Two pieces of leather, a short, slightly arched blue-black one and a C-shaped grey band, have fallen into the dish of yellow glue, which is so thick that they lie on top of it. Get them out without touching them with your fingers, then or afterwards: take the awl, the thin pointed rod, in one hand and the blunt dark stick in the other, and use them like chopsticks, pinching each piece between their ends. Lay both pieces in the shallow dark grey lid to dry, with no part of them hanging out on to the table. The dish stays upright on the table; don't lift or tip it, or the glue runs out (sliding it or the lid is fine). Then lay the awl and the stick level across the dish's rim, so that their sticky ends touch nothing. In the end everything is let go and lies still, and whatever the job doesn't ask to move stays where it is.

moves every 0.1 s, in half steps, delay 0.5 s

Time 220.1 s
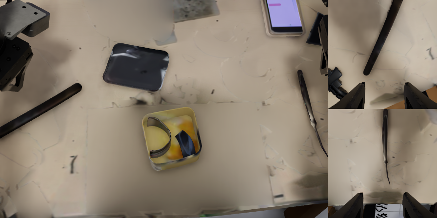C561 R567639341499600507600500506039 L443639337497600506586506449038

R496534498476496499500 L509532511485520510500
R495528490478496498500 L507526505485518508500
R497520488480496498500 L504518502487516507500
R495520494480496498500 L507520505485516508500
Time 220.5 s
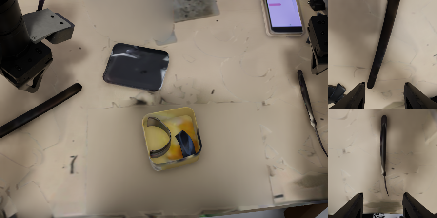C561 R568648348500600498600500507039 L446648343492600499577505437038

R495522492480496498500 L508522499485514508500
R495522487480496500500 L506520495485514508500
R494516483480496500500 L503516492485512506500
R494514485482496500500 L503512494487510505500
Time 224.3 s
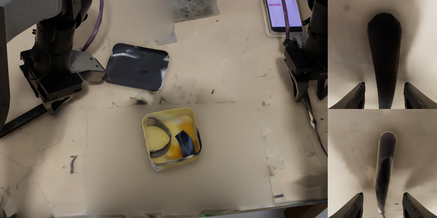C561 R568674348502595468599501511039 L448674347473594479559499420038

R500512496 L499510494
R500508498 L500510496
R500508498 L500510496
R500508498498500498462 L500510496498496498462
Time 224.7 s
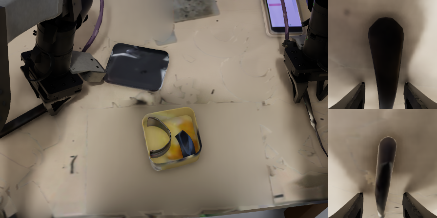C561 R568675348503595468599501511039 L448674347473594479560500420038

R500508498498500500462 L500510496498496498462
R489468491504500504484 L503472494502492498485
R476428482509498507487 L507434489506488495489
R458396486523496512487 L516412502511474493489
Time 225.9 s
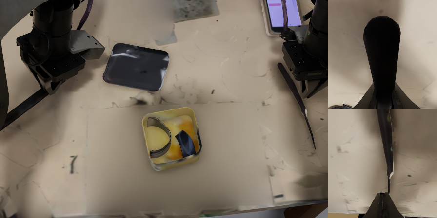C561 R560658344499599483599504514000 L451662352478596484574506433012

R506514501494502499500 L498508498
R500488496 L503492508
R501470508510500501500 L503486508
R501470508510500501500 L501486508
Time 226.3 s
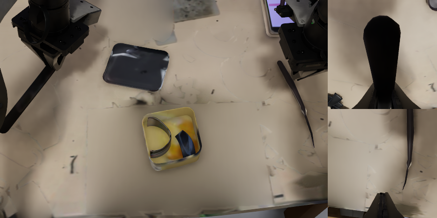C561 R554646344491600501598509518000 L454653355484598489586508450012

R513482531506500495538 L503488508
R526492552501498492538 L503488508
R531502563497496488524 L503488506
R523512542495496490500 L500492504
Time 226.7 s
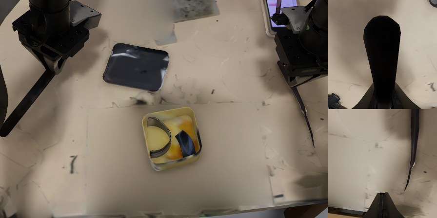C561 R554651343491600495598509518000 L454655354484598486585507449012

R523512524491496491500 L500494502
R522502518491496491500 L500496500
R521498530495496492500 L500496498
R521502524495496492500 L500496498
R518504514493496495500
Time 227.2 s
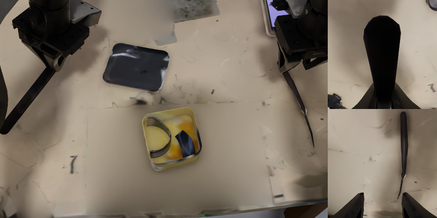C561 R556653352495600496598506519037 L454654355484598488585507449012

R515500512493496495500
R515498512496496496500
R515498512496496496500
R515500510496498496500
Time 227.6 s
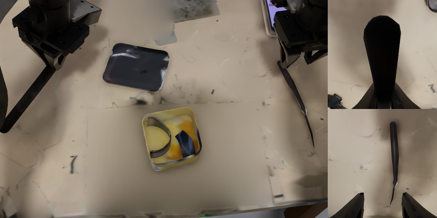C561 R558654355499600493598503519037 L454654356484598488585508449012

R513498509496498496500
R510496503
R508494499
R506492499
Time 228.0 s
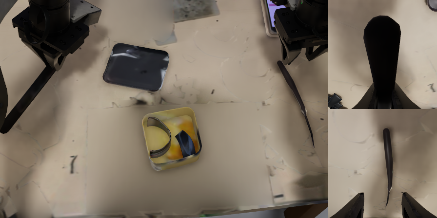C561 R559656358501600490598501520037 L454654355484598488585507449012

R506492501
R504492502
R504494502
hold
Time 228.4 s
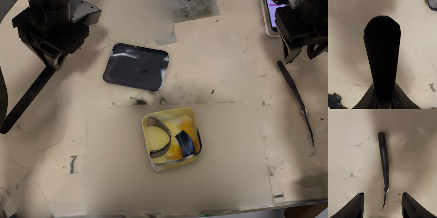C561 R560657359502599489598500520037 L454654355484598488585507449012

hold
hold
hold
hold
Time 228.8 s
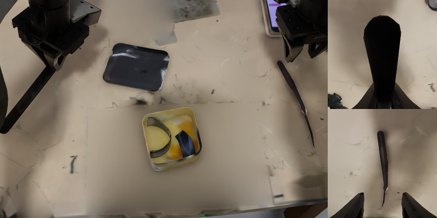C561 R561656359503599489598500520037 L454654355484598488585507449012

hold
R501528492488500497500
R504556483477498494500
R504566477471500495500
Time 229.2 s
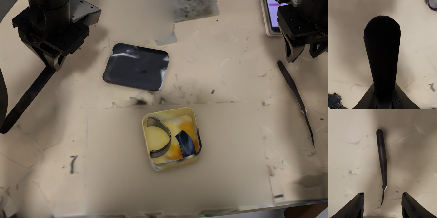C561 R561656359503599488598500521037 L454654355484598488585507449012

R505566473471500495500
R504548477477500494500
R502532482483500496500
R502526484487500495500
R500518486490502497500
R501516490494502497500
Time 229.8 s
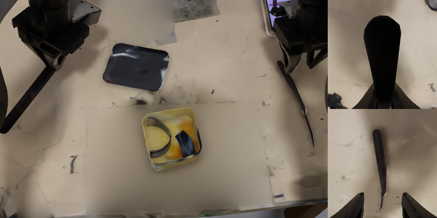C561 R562664357504597478598500521037 L454654355484598488585507449012

R499516492
R499516494
R497522494
R497528492
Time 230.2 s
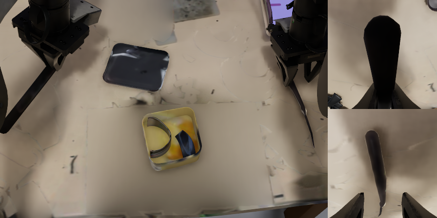C561 R563671355506595470598500522037 L454654355484598488585507449012

R497530492
R497526492
R497518494
R497514492
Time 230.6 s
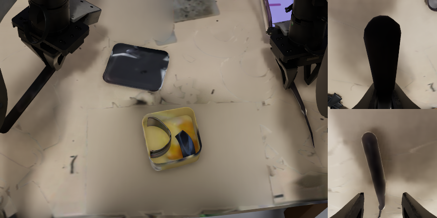C561 R563672355507595469598500522037 L454654355484598488585508449012

R497512492
R497510492
R497510492
R497508492
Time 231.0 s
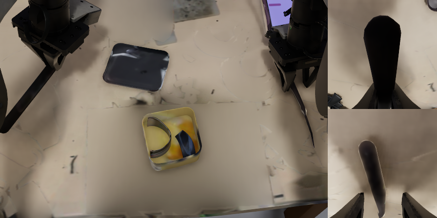C561 R563674355507595469598500522037 L454654355484598488585508449012

R498506496
R498506496
R496506496
R496506496498500500463
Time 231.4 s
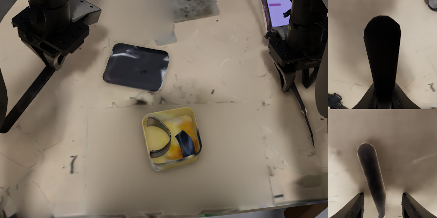C561 R563675354507595468598500522037 L454654355484598488585508449012

R496506496498500500463
R487466491504498504484 L499470494502496500490
R476426482511496507486 L499438488504490500490
R461402488522492514486 L501432494508480497490
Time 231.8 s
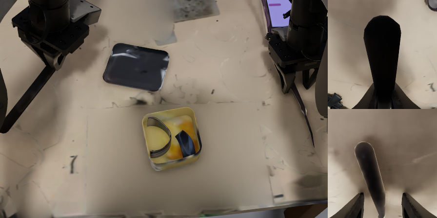C561 R563675354507595468598500521037 L454654355484598488585508449012

R449380508536488518486 L506440499512470497490
R450384523542488520490 L506466499508470497490
R448388524545488523490 L508484501506468497490
R446398520545486525490 L509488505506464497490
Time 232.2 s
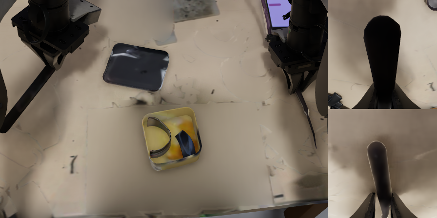C561 R563675351508594466598500522015 L454651355484598489586508449012

R453416515539488522490 L507488507508468497490
R450406517543484524490 L509486509510466497490
R444398520547484525490 L509486507510462495490
R452408517543486524490 L509486507510468495490
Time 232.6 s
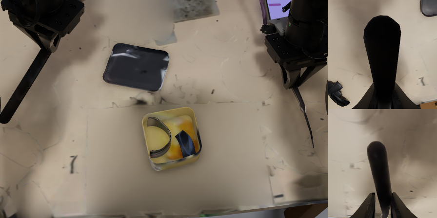C561 R557663350504597477597502525015 L455642356487599495591510459012

R447402516547484525490 L513480507513464495490
R443400512551482527490 L515478506515462494490
R451416511543484524490 L513484507512468497490
R445408512547484525490 L517486506514466497490
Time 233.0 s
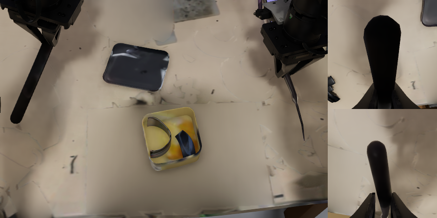C561 R551653350495600493595507531015 L456639357488599497596511476012

R439404515551482527490 L519490506516462496490
R432404503558480530490 L525486503517456494490
R426394502562478532490 L526484501519454494490
R424394504566478533490 L530486501521452494490
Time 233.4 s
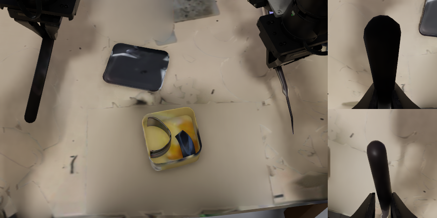C561 R544644349486599509592510537015 L457635357490600502599510492012

R423398510568478535490 L530492499519450494490
R424408506568478535490 L532496497520450496490
R424410506568478535490 L532496497522448496490
R422408504568478535490 L531498493522448498490
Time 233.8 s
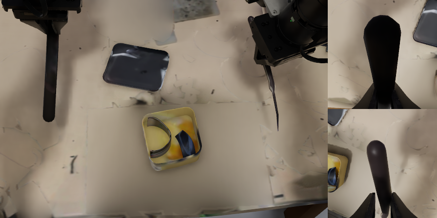C561 R537637345475594524589512545015 L459631356492599507599508510012

R422406504570480537490 L533496492524448497490
R422408502570480537490 L535496490524448497490
R426408502573480538490 L535498490524446497490
R428408502575480538490 L537504486524446497490
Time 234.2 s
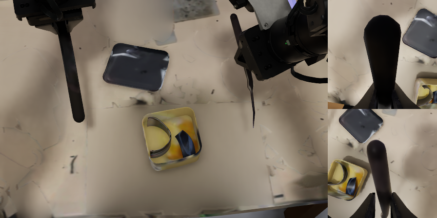C561 R529632342463584539583512554015 L464628354493599512596503529012

R430408500575480538490 L537510486524446499490
R434420501570482537490 L531526489520452500490
R440426506566484533490 L526538497518460500490
R453430511560488530490 L515540506516468500490
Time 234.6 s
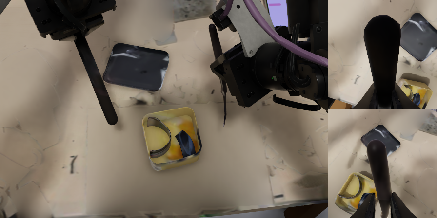C561 R519630338449568552577509563015 L470626349492598519587498549012

R464430516551492525490 L507540513512476501490
R472434519542494520490 L506532517512484501490
R478442516534494516490 L504528518510490503490
R483448514530496513490 L503526514508492503490
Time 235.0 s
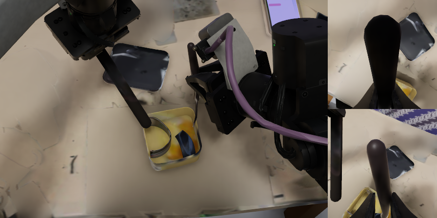C561 R510632334437550560571505570015 L477627344488596524575493565012

R485454512525496511490 L503526512508494503490
R485456510523496512490 L501526510507496505490
R487460509523496510490 L501528510507496505490
R487460509523496510490 L501524512507496505490
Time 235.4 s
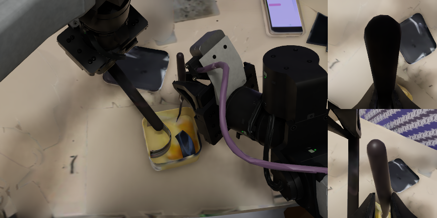C561 R506633334432537564568500573015 L479632343487596526568490573012

R489454509521496510490 L499520510506496503490
R489448511521496510490 L499516510504496504490
R489446509521496510490 L497514508505498506490
R489448509519496508490 L497512508505498506490
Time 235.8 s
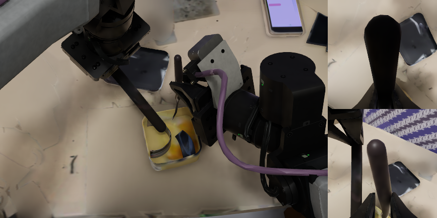C561 R505634334431534564568499573015 L480634343486596526567489573012

R491450507519496508490 L497512508505498506490
R491450507517496508490 L497512508
R491454507517496506490 L499510506
R492460505513498507490 L498508504
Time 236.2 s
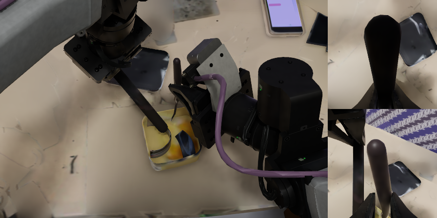C561 R505635335431533565568499573015 L480635343486595527567489574012

R494468505511498505490 L500508500
R496474504508500503490 L500508500
R498482504 L500506498
R500490504 L500506498
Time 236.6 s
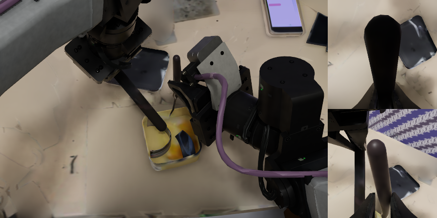C561 R504633335430530565568498574015 L480636344485594529566488574012

R500496502 L500506498
L500506498
L500504500
L500504500
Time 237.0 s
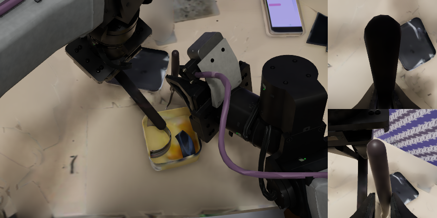C561 R504630335429526566567496574015 L480636344484594530566488574012

R502502502 L500504500
hold
hold
hold
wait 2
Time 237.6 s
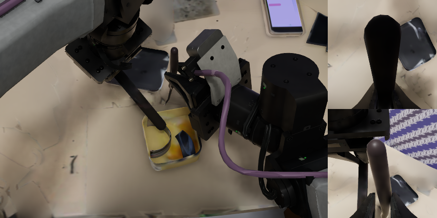C561 R503629335429525566567495574015 L480637344484594529566488574012

R489504487505502489490
R477504474512506479490 L502496500
R477518472513508474490 L502508500502500502490
R490538481513510474490 L504518500
R510568497504512479490 L502532500
R516578500500510484490 L502538502
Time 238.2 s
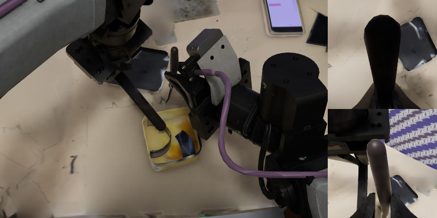C561 R503628335430525566567495574015 L480637344484594529566489574012

R514568502501506490490 L503534506
R508544499503504494490 L503522508
R504530498 L503516508
R502526498 L503514506
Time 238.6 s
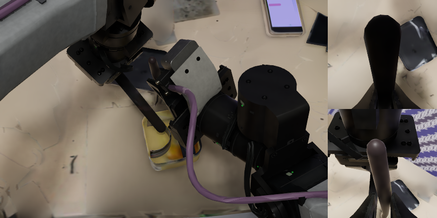C561 R497628331432526568567483573015 L480639344483594528567490574012

R504534496 L502518504
R505540493 L500520502
R503540492 L500520502
R503538492 L500518504
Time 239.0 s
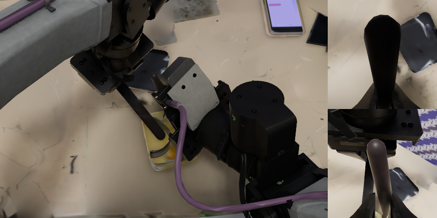C561 R499635332435529570568482571015 L480643344483594528567490574012

R503532492 L502514504
R505524491 L502510504
R505520491 L500506502
R505522491 L500504500
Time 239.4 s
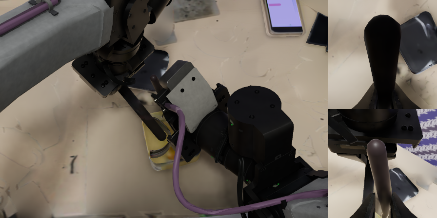C561 R498638332435528571569481570015 L480646344483594529567489574012

R505524491 L498504500
R505526491 L498504500
R505522493
R504512496
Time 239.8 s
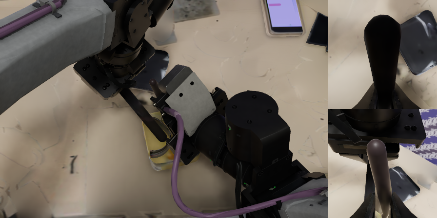C561 R498639332435527571569481570015 L480647344484594529567489574012

hold
hold
hold
hold
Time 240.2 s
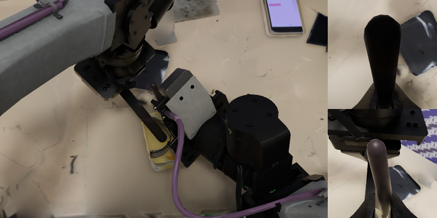C561 R499641331435528571568481570015 L480647344483594529567489574012

hold
hold
R493502493498498500490 L509496505504502498490
R485502488496496502490 L519494510507502493490
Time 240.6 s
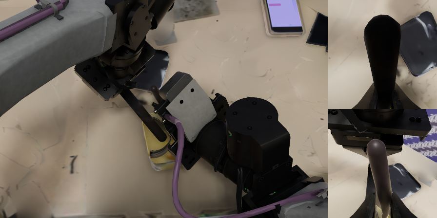C561 R499641331435528571568480570015 L480647344483594530567489574012

R475506475492490505490 L533484531517498486490
R468510465487486507490 L543474548524494479490
R461514454481478510490 L556460568533492470490
R449518439475470513490 L572448589542488461490
R453512441477472513490 L570444587542488461490
R455508440479472514490 L570440587540490461490
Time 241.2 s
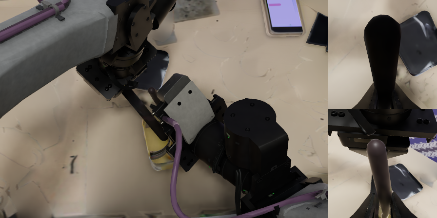C561 R498642330435529571568479571015 L481647345484594531567488573012

R459494438482472518490 L569428585540490461490
R461480438486474520490 L568416585538490464490
R463464436490474523490 L568400585540488461490
R463456436493474525490 L564392586540488461490
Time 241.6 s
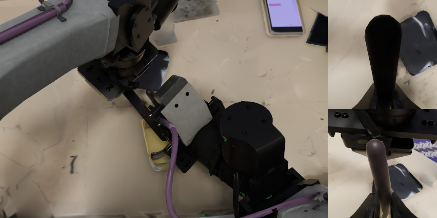C561 R497642330436529571568479570015 L481647345483594531567487573012

R461464436491472525490 L561400582540488463490
R459470438488470523490 L559408582540488463490
R452484451484468520490 L556424591540488463490
R446490462482468516490 L553434601540488463490
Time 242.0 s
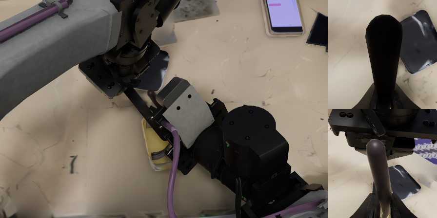C561 R498638328436525573570477568015 L482644345483594530567488573012

R444498464481466514490 L553444601540488463490
R442500470479466514490 L555446603542490463490
R441498472481466514490 L554446605544490461490
R441498474481466514490 L552444609544490461490
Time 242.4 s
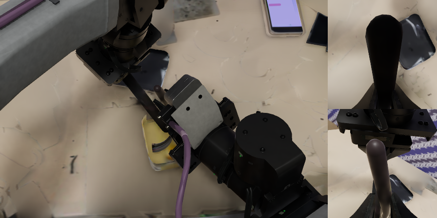C561 R500632327436517575572477566015 L482637345483594530567489573012

R441496474481466514490 L554444609544490461490
R441496474481466514490 L554444611544492461490
R439496472481464514490 L554446609544492463490
R440498468482464516490 L554446605542492463490
